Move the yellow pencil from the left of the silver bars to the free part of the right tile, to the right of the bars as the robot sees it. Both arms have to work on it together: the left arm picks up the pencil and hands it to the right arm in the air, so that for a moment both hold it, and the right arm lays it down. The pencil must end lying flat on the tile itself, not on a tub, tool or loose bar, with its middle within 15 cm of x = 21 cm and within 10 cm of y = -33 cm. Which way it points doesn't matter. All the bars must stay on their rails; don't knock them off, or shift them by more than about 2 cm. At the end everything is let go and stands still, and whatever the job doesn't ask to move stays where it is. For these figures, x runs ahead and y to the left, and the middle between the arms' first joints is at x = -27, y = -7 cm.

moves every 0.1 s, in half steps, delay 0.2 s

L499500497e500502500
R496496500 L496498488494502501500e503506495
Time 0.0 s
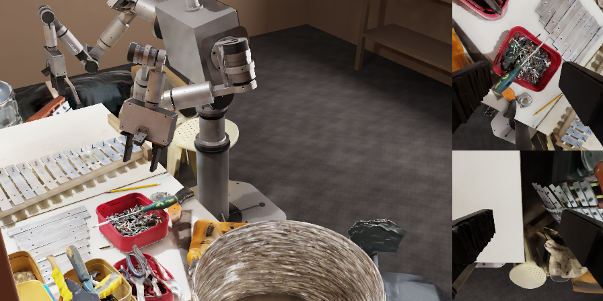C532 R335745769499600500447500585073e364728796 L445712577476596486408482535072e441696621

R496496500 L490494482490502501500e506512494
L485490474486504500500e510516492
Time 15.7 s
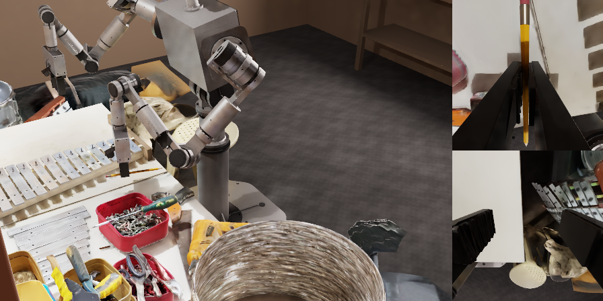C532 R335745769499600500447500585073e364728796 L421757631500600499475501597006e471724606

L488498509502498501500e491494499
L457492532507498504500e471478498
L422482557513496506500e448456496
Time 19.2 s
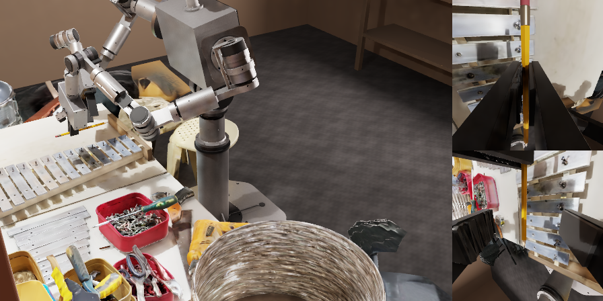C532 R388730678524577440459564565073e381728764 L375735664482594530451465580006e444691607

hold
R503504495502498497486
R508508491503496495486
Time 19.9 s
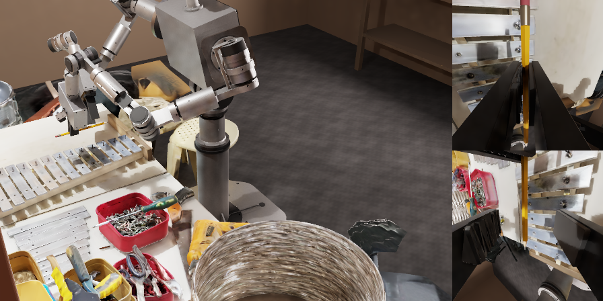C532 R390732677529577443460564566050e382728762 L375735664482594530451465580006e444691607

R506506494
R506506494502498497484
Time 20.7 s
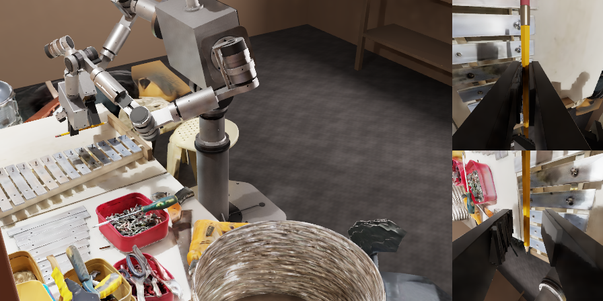C532 R392734674533577446460564566032e382727761 L375735664482594530451465580006e444691607

R501502498500500500491
R501502498500500500491
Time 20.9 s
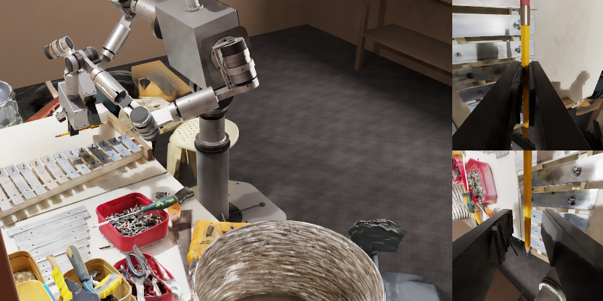C532 R392734674534577446460564566032e382727761 L375735664482594530451465580006e444691607

R502504497
R502504497
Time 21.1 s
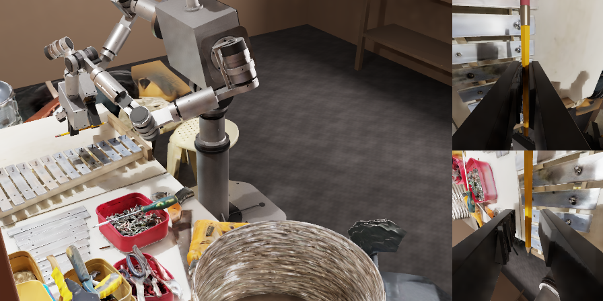C532 R393735674535577446460564566025e382727761 L375735664482594530451465580006e444691607

R503504499
R503504499
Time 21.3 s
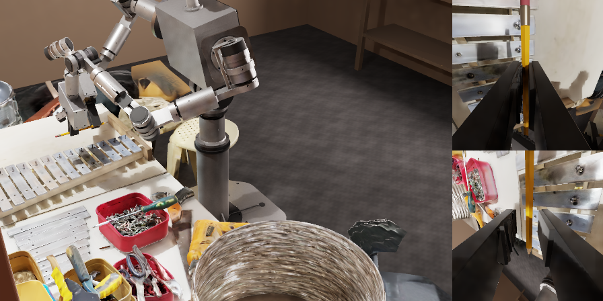C532 R393735674535576446461565565024e383727761 L375735664482594530451465580006e444691607

R502504497
R502502497
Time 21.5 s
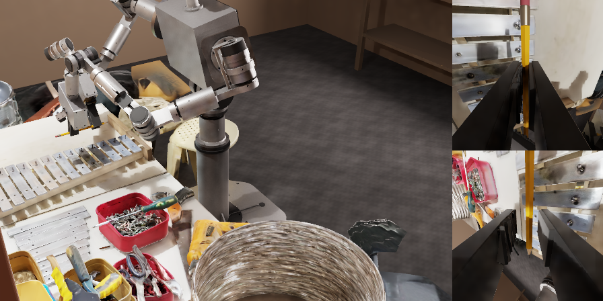C532 R393735673535576446461565565024e383727761 L375735664482594530451465580006e444691607

R502504497
R501504498
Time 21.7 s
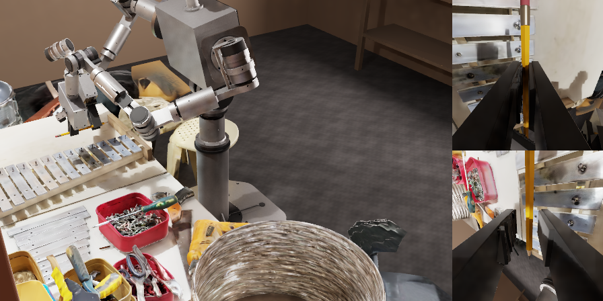C532 R393736673535576446461565565024e383728761 L375735664482594530451465580006e444691607

R500502500502500501483
R500500500502500501483
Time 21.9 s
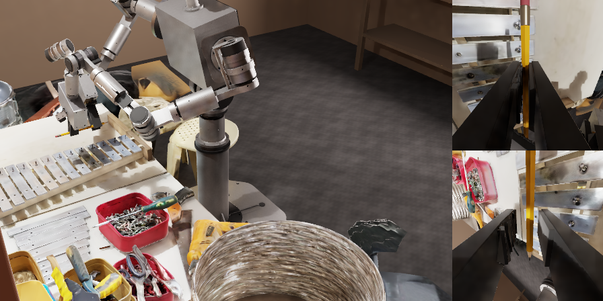C532 R393736673535576446461565565024e383728761 L375735664482594530451465580006e444691607

hold
hold
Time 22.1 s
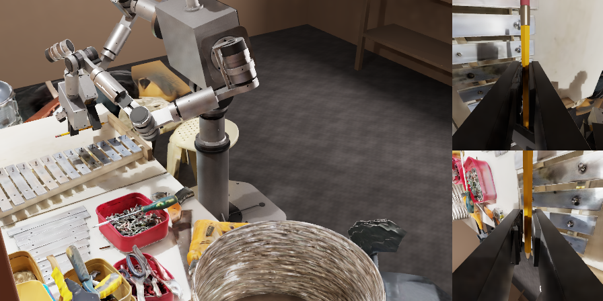C532 R393737673534577447460564566007e383728761 L375735664482594530451465580006e444691607

hold
hold
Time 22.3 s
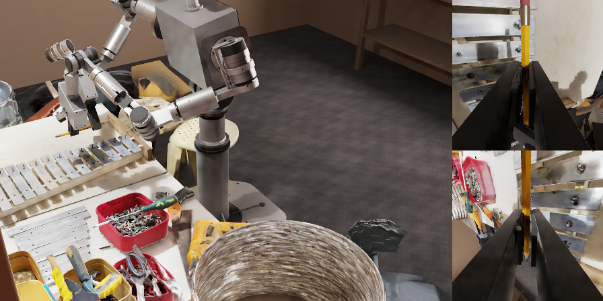C532 R393737673534577447460564566006e383728761 L375735664482594530451465580006e444691607

R500500500500500500507
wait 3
L500500500500500500516
L500500500500500500516
hold
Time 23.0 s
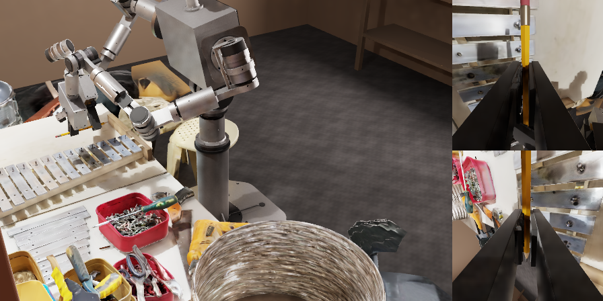C532 R393737673534577446460564566006e383728761 L375735664482594530451465580012e444691607

hold
hold
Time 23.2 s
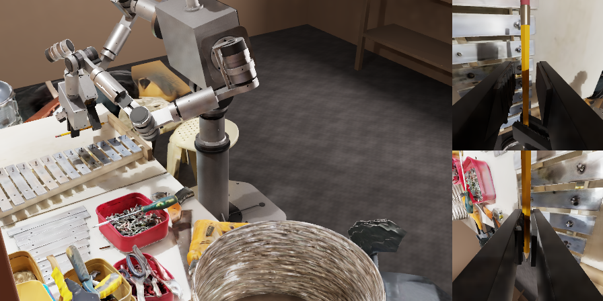C532 R393736673534577446460564566006e383728761 L375735664482594530451465580022e444691607

hold
L502490497500500500511
L504478493500500500511
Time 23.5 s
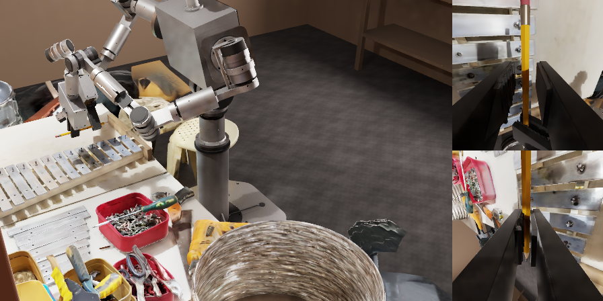C532 R393736673534577446460564566006e383728761 L375735664482594530451465580022e444691607

L504474493500502500513
L503474492500502500511
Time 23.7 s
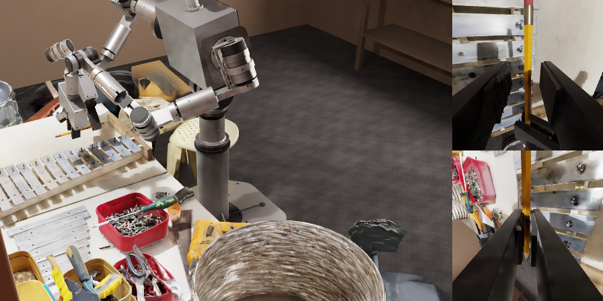C532 R393736673534577446460564566006e383728761 L376734663483594529450466580032e444690606

L503474492
L505474492
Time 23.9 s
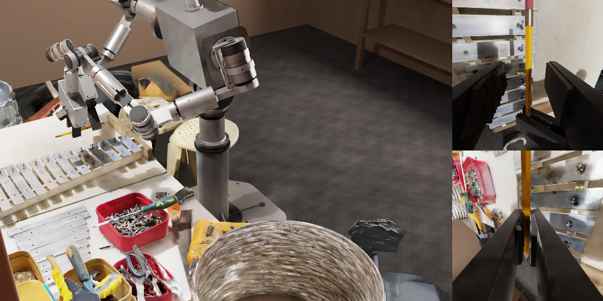C532 R393736673534577446460564566006e383728761 L376732662483594529451466580042e444689606

L504474493
L503474492
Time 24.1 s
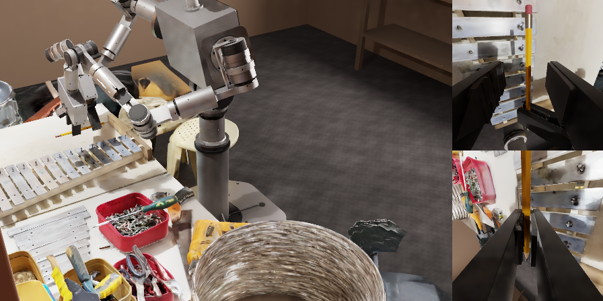C532 R393736673534577446460564566006e383728761 L377729661483594529451466580043e443688605

L502486497
L500496500
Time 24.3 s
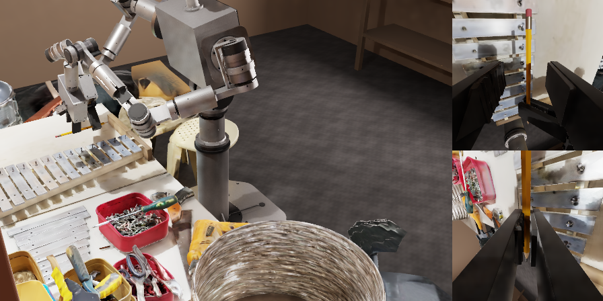C532 R393736673534577446460564566006e383728761 L377727661483594529451466580043e443687604

hold
hold
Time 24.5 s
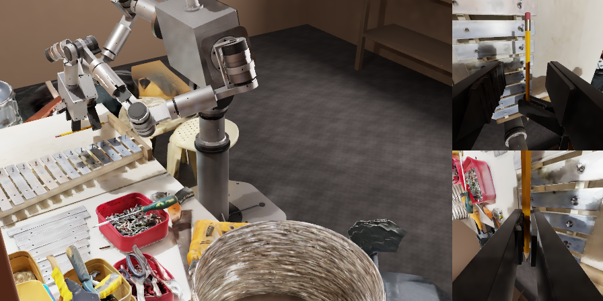C532 R393736673534577446460564566006e383728761 L377725660483594529451466580043e443686604

R475526517509498508500e485500509
R408584568532496527500e447494528
R332630634557498545500e412486554
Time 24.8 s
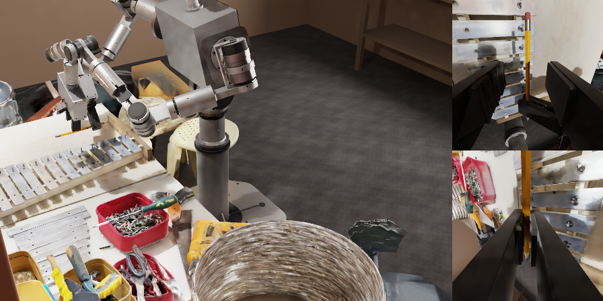C532 R393737674534578448459562567006e382727761 L377725660483594529451466580043e443686604

R294624680569500548500e398476569
R302588693567504539500e407472570
